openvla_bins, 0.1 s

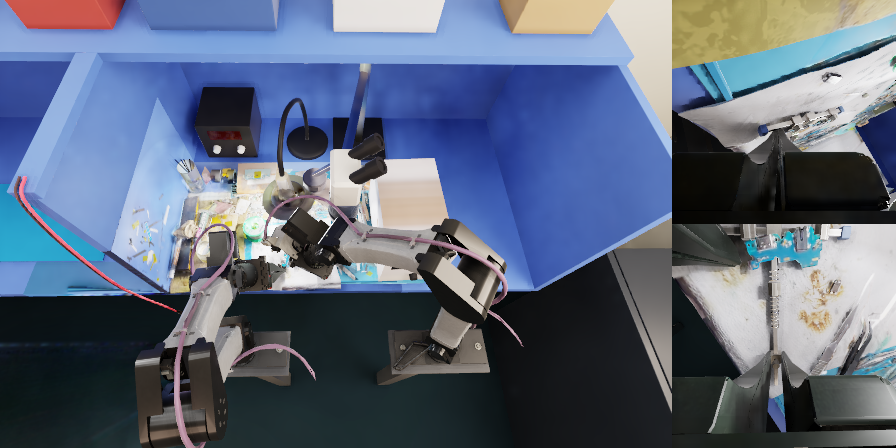R -47 116 880, -35 29 89, 34 -85 41, 10. L -144 120 883, 31 5 95, -10 -99 9, 0. Camera 852, 2 -46 -89

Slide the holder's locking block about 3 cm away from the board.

128 128 128 128 128 128 14 128 128 128 128 128 128 0
